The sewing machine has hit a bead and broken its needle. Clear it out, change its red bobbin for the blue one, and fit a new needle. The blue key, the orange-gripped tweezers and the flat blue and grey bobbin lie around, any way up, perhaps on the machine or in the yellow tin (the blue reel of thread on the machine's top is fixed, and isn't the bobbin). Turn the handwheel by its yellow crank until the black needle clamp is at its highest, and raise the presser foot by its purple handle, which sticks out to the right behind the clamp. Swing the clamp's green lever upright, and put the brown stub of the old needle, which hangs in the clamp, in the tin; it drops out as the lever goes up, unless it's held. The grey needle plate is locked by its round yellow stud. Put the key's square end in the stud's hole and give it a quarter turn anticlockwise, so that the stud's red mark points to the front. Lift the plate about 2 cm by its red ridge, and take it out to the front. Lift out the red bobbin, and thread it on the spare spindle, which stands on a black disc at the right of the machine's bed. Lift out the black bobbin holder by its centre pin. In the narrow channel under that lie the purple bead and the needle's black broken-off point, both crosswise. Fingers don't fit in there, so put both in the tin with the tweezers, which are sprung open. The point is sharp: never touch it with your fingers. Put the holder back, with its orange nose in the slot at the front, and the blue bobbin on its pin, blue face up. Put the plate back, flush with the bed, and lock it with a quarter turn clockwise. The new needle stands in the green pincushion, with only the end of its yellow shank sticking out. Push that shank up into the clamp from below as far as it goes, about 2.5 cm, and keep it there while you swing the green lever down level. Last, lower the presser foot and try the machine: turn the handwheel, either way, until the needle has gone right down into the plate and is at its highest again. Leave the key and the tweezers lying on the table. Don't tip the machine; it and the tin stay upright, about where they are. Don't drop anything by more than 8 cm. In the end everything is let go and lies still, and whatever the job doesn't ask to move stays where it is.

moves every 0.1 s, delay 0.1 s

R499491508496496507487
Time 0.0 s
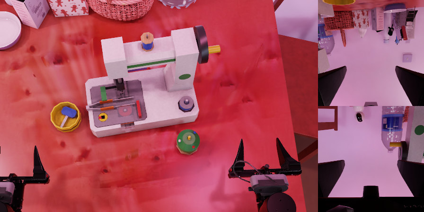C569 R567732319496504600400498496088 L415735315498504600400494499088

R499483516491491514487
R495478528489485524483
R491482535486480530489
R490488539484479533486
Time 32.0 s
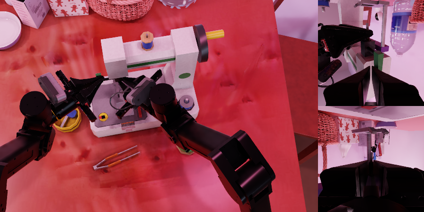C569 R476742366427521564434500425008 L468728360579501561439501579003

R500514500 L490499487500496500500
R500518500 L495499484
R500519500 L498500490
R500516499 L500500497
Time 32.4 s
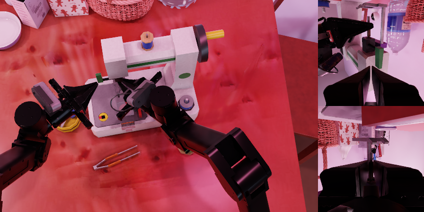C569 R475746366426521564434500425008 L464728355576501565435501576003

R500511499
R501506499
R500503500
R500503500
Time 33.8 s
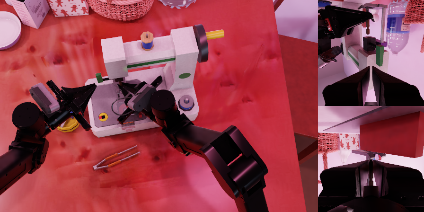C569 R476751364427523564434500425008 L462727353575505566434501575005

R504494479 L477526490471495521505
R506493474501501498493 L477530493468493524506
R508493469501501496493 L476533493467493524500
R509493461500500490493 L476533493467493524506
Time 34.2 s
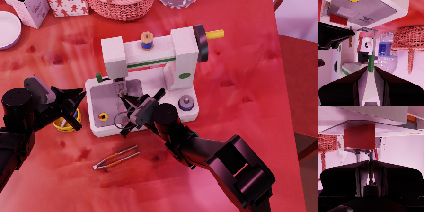C569 R478750354427524564434501425008 L454733351565543563428509568013

R511495456499500484493 L477531493468493524500
R508496454498500480493 L478531493468494524505
R507500456497500477493 L479530493468494524500
R504504466497500479493 L479530493468494524500
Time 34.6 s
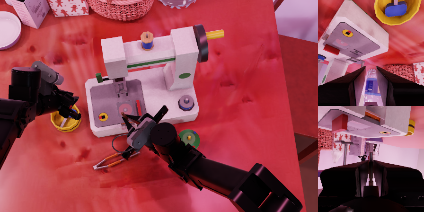C569 R481746337432537563436513424008 L447742351541581542419512557020

R502505475497501482493 L479529492468494524500
R502503488499501490493 L479530492468493523500
R503500496500501496493 L479531491468492523500
R503499501 L481530490470493522500
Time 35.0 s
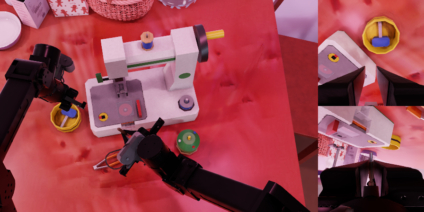C569 R481747328439550562440522423008 L440753352513599508412508546020

R502499501 L483529488472494520500
R502498501 L487524488480496514500
R501498500 L490520488487497509500
R501498500 L494510492494498504500
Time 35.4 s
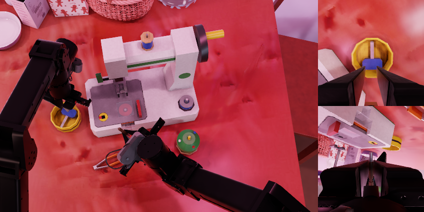C569 R481747329440550562439522424008 L435764350493597479408501539020

R502498501 L497504495497499502500
R501498500 L498501496
R501498500 L498501497
R501498500 L498501497
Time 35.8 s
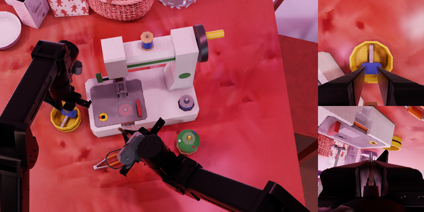C569 R481747329440550562439522424008 L435766349491597477407501538020

R501498500 L498501497
R501498500 L498501497
R501498500 L498501497
R501498500 L499501497
R501498500 L499500498
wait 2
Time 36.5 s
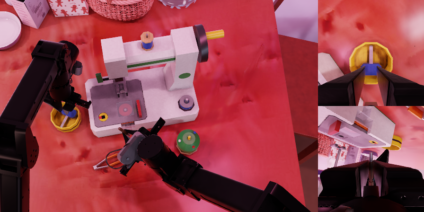C569 R481747329440550562439522424008 L434766349491597476407501538020

hold
hold
hold
hold
hold
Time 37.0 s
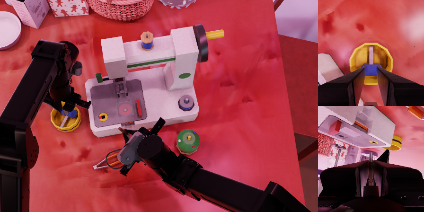C569 R481747329440550563439523424008 L434766348490596475407501538020

L499511497
L497522494
L498522496
L498515500
L499510501
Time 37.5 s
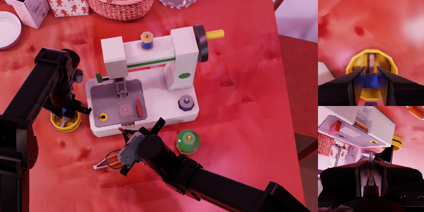C569 R481747329440550563439523424008 L434773345490596473407501538020

L499509500
L500505501
hold
L500500501501501500479
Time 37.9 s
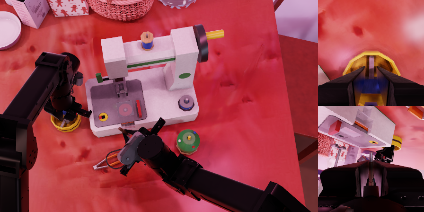C569 R481747329440550563439523424008 L433776345490596474407501538020

L500500501501501500479
L501501501501500499492
L501501501501500499493
L501500501500500499493
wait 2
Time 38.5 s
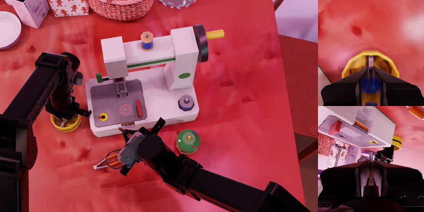C569 R481747329440550563439523424008 L433776345489596475407500538008

hold
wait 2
L501494500
L501488500
L501484499
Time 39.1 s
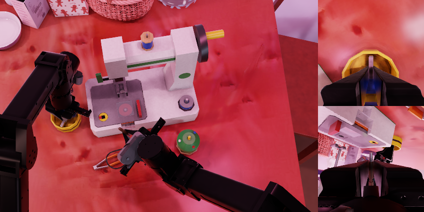C569 R481747329440550563439523424008 L433775346490596474407500538008

L500482498
L500481499
L500481499
L498477499503502498493
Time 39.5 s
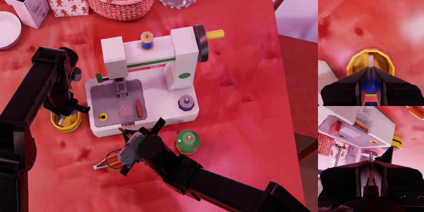C569 R481747329440550563439523424008 L433769346490596474407500538008

L496472499504504497493
L489467500510510492493
L484466500514515488493
R488493506499498497493 L480467503518517486493
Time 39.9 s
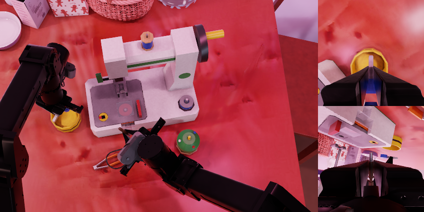C569 R481747329440550563439523424008 L430758345495598483411503545008

R476485512499497494493 L480471505518518485493
R461493519498495491493 L482475504518519485493
R453508520497494487493 L482476504519520485493
R452521521496494486493 L483478505519520485493
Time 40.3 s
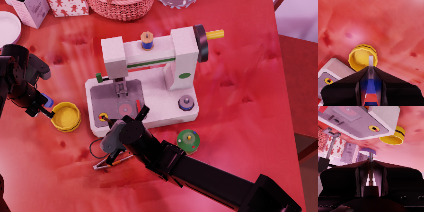C569 R470742335442554560444526422008 L421747344511599504423506563008

R452523521497494487493 L484479505519520485493
R454526522497495488493 L489484504516517487493
R455528521497495488493 L493487503514514490493
R459532519497495489493 L499492503509508494493
